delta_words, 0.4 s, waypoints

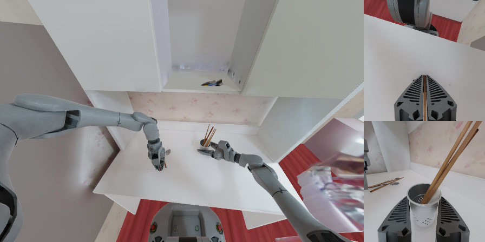R 157 643 491, -68 37 63, 68 0 73, 100. L -151 675 334, 4 98 -17, -97 0 -22, 7. Base. Camera 699, -1 62 78, 100 1 0

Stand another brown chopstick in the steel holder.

R left 1 tipaway 0 close 5 L left 1 up 1 away 1 tipaway 0 close 7 B500500500
